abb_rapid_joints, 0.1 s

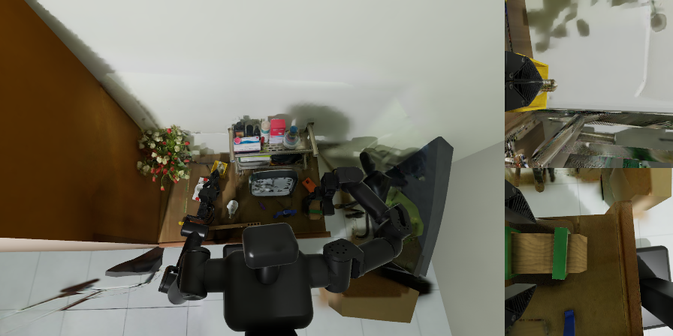R joints -41 -66 56 -98 23 -58 82, 289 -312 86, -18 3 -98, 10 100 1, 72. L joints 16 27 -11 -100 21 -7 1, 488 223 96, 95 -24 -18, -25 -97 0, 0. Camera 72 40 1344, 33 -1 -94, -4 -100 0
T_ROB_R: MoveAbsJ [-41.3,-66.2,55.8,-98.0,22.7,-57.7,81.9], vmax, fine, tool0;
T_ROB_R: g_MoveTo 72.3;
T_ROB_L: MoveAbsJ [15.6,27.3,-11.0,-100.2,21.3,-7.4,0.9], vmax, fine, tool0;
T_ROB_L: g_MoveTo 0.0;

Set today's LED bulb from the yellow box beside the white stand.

T_ROB_R: g_MoveTo 72.5;
